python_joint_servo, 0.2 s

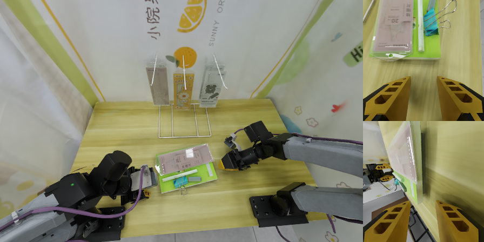R joints 19 77 25 -26 -50 16, 145 -146 43, -13 77 -62, 9 -62 -78, 41. L joints -46 42 17 -33 20 28, 93 154 48, 10 -59 -80, -98 -19 2, 43. Camera -14 54 620, 56 -7 -83, -7 -100 3
right.servo_j([0.329, 1.351, 0.444, -0.458, -0.876, 0.271])
right.gripper.move(0.041)
left.servo_j([-0.797, 0.731, 0.292, -0.578, 0.351, 0.481])
left.gripper.move(0.043)

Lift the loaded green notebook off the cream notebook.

right.servo_j([0.342, 1.346, 0.436, -0.448, -0.918, 0.293])
right.gripper.move(0.040)
left.servo_j([-0.818, 0.732, 0.287, -0.553, 0.345, 0.482])
left.gripper.move(0.042)
